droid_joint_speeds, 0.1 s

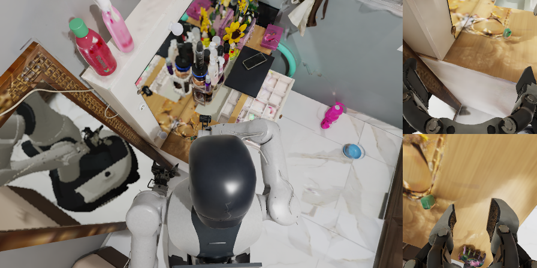R joints 14 -92 -47 -87 98 42 -20, 417 7 187, 36 2 -93, -8 -100 -5, 45. L joints 139 -82 -90 -114 87 -6 19, 253 239 224, 96 -15 -25, -15 -99 0, 121. Camera 29 34 1449, 30 0 -95, -3 -100 -1

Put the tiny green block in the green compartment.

[-0.08, -0.42, 0.05, 0.34, -0.13, 0.12, 0.30, 0.62, 0.00, 0.00, 0.00, 0.00, 0.00, 0.00, 0.00, 0.00]
